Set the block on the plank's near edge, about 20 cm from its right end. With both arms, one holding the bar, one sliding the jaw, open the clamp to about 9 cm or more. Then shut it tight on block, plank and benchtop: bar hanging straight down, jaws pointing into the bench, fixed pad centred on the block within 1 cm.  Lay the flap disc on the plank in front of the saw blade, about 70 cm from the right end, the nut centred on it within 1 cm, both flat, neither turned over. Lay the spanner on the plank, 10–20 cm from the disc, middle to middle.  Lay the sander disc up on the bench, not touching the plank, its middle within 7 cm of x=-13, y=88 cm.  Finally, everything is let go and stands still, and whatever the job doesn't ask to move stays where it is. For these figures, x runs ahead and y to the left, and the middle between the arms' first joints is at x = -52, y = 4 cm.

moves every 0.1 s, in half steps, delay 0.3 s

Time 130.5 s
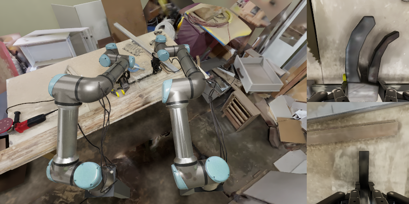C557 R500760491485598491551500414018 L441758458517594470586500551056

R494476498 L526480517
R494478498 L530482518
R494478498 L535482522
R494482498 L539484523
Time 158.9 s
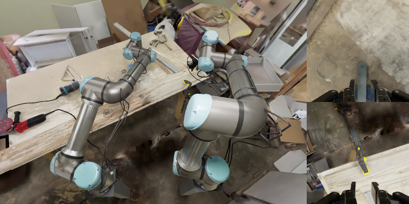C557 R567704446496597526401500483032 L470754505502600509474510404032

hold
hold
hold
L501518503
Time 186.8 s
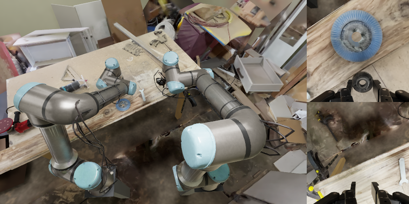C557 R520714419499597525400500495032 L441747430501599510400500505040

L502530467
L501520484
L502510494
L501506496
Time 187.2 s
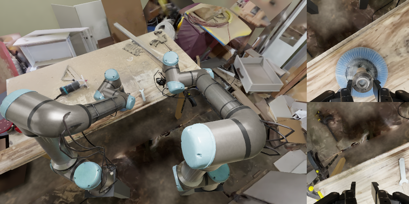C557 R520714419499597525400500495032 L442750414501599510400500505040

hold
hold
hold
hold
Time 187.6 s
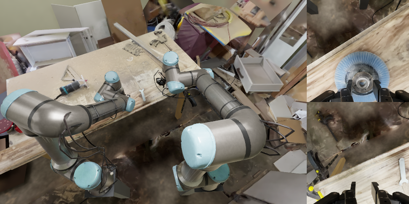C557 R520714419499597525400500495032 L442752412501599511400500505040

L502498501500500500515
L502498501500500500515
L500498500500500500515
L499498502500500500515
L500484500500500500514
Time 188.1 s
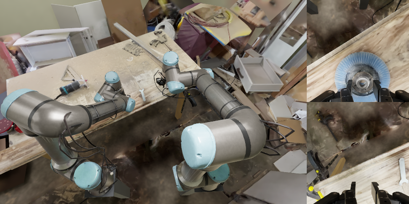C557 R520714419499597525400500495032 L442753412501599511400500505040

L501472498
L501432496
L501396492
L500366487
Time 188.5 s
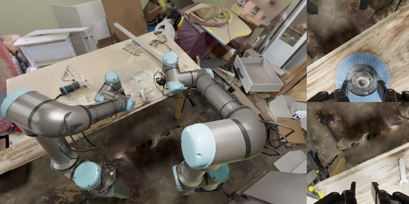C557 R520714419499597525400500495032 L443752412501599510400500505055

L499348485
L499364485
L500386487
L499422491
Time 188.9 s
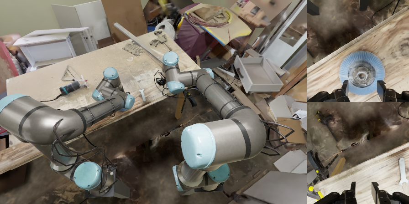C557 R520714419499597525400500495032 L443742411501599510400500505054

L500452494
L501474498
L501486498
L500494500
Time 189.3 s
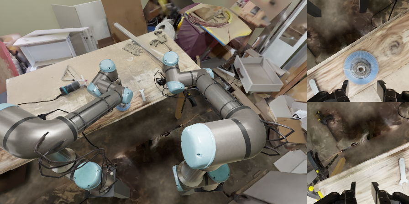C557 R520714419499597525400500495032 L442728409501599510400500505054

hold
hold
hold
hold
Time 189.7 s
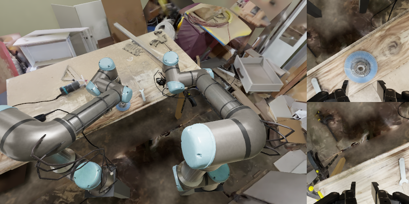C557 R520714419499597525400500495032 L442725409501599510400500505054

hold
hold
hold
hold
